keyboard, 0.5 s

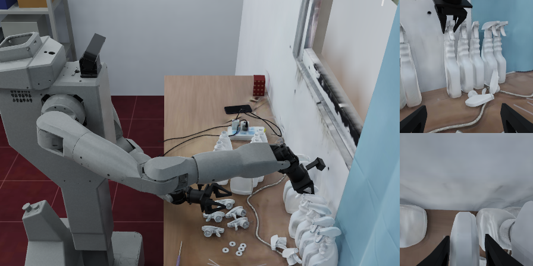R 406 1168 1329, 59 81 5, 9 -1 -100, 36. L 103 1265 1383, 93 -15 -34, -34 5 -94, 75. Base. Camera 1404, 0 56 83, 100 0 0

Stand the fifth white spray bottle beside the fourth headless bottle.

R> d2 r9 w3 l1 x36 L> d1
